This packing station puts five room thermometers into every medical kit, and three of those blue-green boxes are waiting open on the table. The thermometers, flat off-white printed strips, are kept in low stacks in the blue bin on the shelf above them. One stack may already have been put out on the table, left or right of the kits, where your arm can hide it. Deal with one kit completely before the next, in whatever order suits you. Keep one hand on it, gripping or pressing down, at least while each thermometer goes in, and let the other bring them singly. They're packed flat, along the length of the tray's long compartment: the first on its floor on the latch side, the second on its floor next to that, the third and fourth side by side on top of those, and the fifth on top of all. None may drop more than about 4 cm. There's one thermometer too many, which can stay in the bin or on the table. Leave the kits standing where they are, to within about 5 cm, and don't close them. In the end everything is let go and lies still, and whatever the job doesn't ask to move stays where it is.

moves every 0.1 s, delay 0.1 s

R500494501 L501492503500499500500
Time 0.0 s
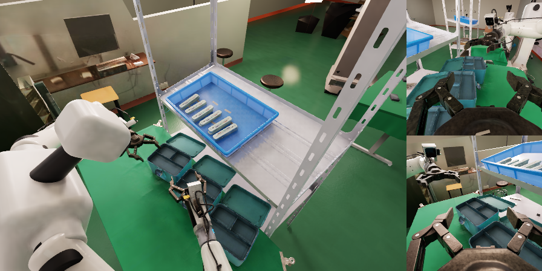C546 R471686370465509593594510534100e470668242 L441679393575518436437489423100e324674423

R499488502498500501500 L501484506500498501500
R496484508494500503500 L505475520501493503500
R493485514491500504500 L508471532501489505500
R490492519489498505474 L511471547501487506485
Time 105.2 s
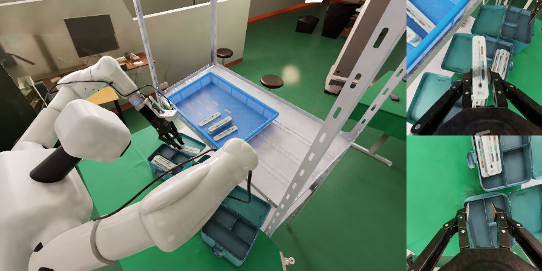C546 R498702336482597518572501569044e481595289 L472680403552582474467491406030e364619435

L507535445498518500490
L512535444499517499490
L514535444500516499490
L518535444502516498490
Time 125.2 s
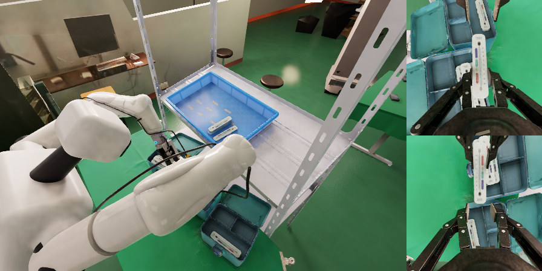C546 R495701342479596520571501570043e478592294 L484710361537582457427497431030e389635426

L503501496
hold
hold
hold
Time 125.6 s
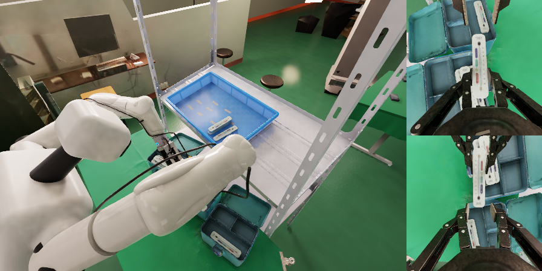C546 R495701341479596520572501570043e478592294 L485710359537582457427498432030e391635425

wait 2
R500504500
R499507502
R497513503
R496517504
R496519504
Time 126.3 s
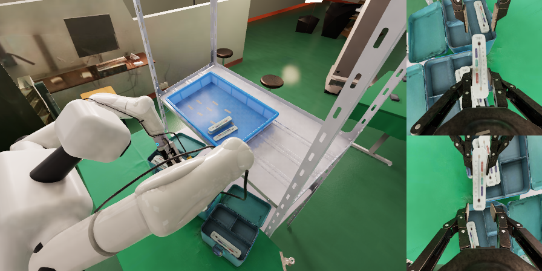C546 R494704342479596520572501570043e479593294 L485710359537582457427498432030e391635425

R497518504
R498516503
R498514502
R499511501
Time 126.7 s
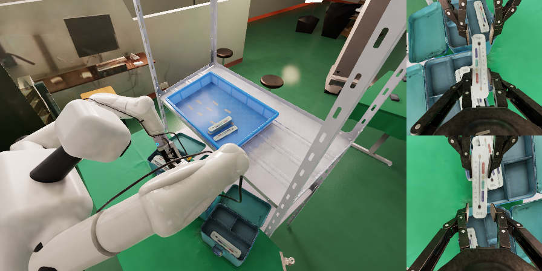C546 R493711344479596520572501570043e480594294 L485710359537582457427498432030e391635425

R500508500
R501504500
R500502500
Re502501495
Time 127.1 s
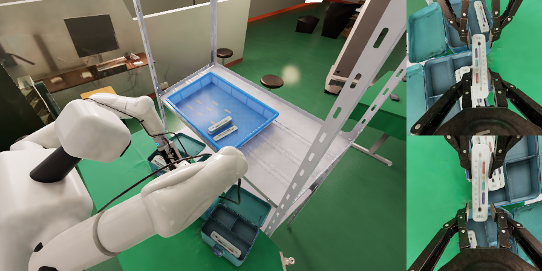C546 R492715344479596520572501570043e480596295 L485710359537582457427498432030e391635425

Re502501495
R499500500501500500477
R499500500500500500477
R501499500500500500485
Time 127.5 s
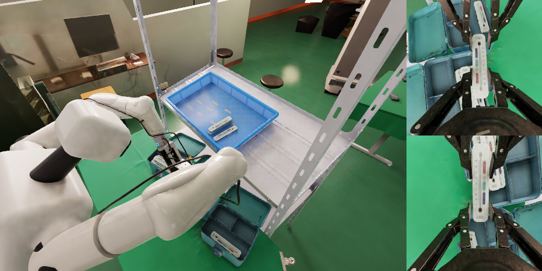C546 R492715344479596520572501570033e481596294 L485710359537582457427498432030e391635425

R500500500500500500491
R500500500500500500491
R500500500500500500491
hold
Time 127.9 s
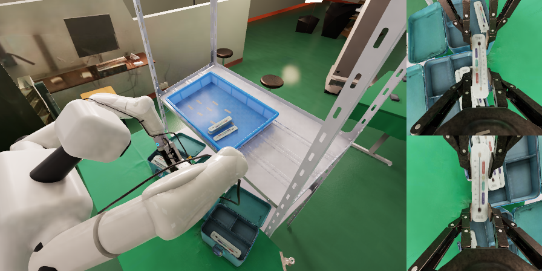C546 R493715344479596520572501569030e481596294 L485710359537582457427497432030e391635425

hold
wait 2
L499500501500500500515
L499500501500500500515
L500500501500500500512
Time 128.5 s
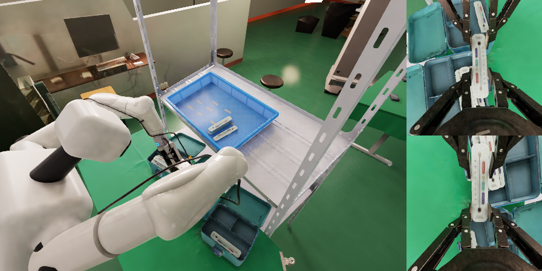C546 R493715344479596520572501570030e481596294 L485710359537582457427498432037e391635425

hold
hold
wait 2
L500496499
L500493499
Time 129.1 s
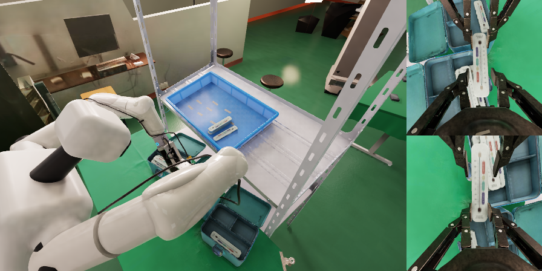C546 R493715344479596520572501570030e481596293 L485710360537582457427498432044e391635425

R506500494500499499490 L501491500
R512501488 L501492500
R525501476498498497490 L504496494499498501500
R534501467497496495490 L508498487497497502500
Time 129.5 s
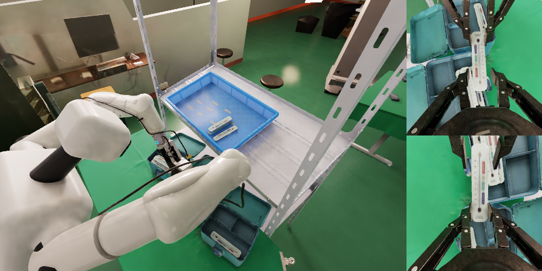C546 R497715341480596520570500571030e482597292 L485708359537582457427497432044e391634425

R544498460496494493490 L511500481493494504492
R549496457496494492490 L511502478488490507492
R551497456496494492490 L510503475485488509481
R550499456496494492490 L510503473483486510484
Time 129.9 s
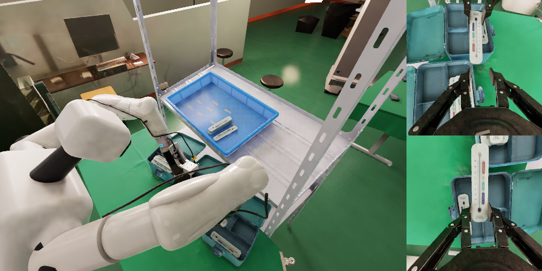C546 R516714325489598514563496578030e484601290 L489708352536579451437482425035e395636422

R540510464496496494490 L510503471483485510478
R530520473497497495490 L509504472483485510485
R514522484498498498490 L507506472483486510482
R505517493 L506508472482486510489
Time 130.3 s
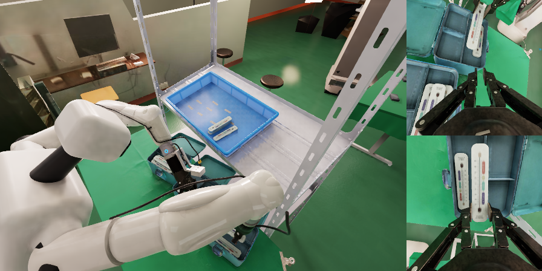C546 R531719312497600509557494582030e487608290 L494709342537571440460454421008e397642420

R501509498 L504511473482486510500
R500502501 L503513475483486510500e495520500
L503517478483485510500e493521500
R498500501 L503517480483485510500
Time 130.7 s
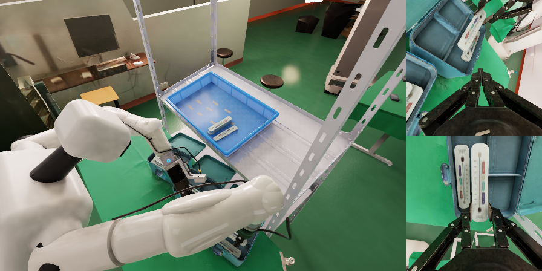C546 R533722310497600508557495582030e487610290 L496713332541560431486430430000e395651419

R498500502 L501521485486488509500
L501522489488490507500
L500519493492493505500
L498517497496497503500
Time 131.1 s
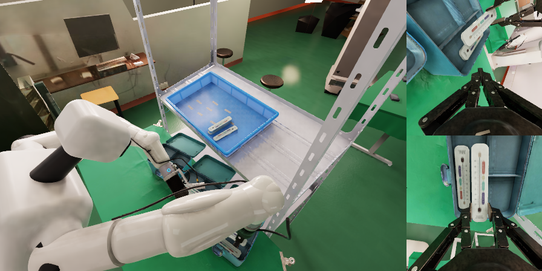C546 R533722311497600508557495582030e487610290 L497721326547551428505417445000e392661418

L500510500
L500508500
L500505498
L500505499
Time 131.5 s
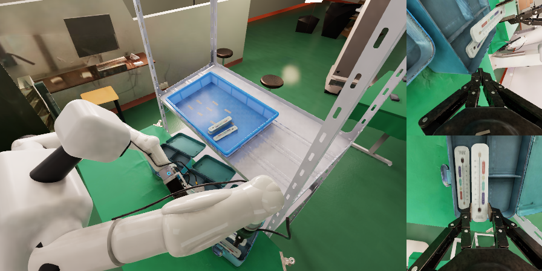C546 R532722311497600508557495582030e487610290 L497726326547550428508416447000e391665417

L499504499
L499506500
L499505501
L498505502
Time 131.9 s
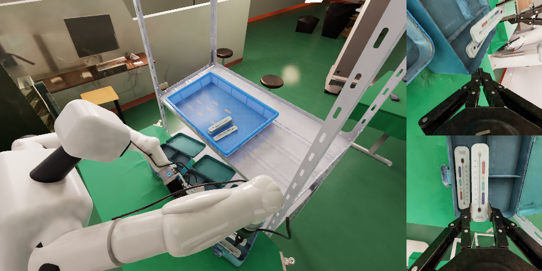C546 R532722311497600508557495582030e487610290 L497726325547550427507415447000e391666417

L498505502
L498505502
L498505502
L498505502
L498505502
L498504502
L498504502
L498504502
L498504502
L498504502
L498504502
R500502500 L498504502
R500504500 L498504502
R500508499 L498504502
R500511499 L498504502
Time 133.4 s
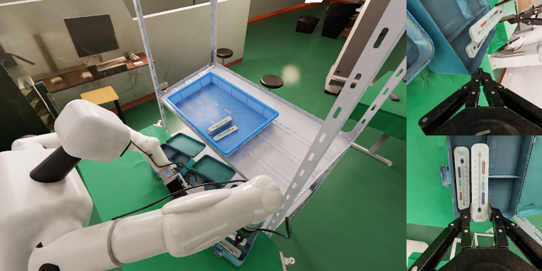C546 R532723311497600508557495582030e487610290 L497726325547549427507415447000e391666416

R500513498 L498504502
R501513498 L498504502
R501510497 L498504502
R501507498 L498504502
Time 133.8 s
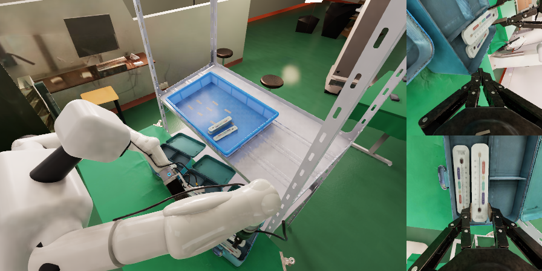C546 R532727311497600508557495582030e488612289 L497726325547549427507415447000e391666416

R500503499500500499515 L498504502
R500501499500500500515 L498504502
R502500498500500500511 L498504502
L498504502
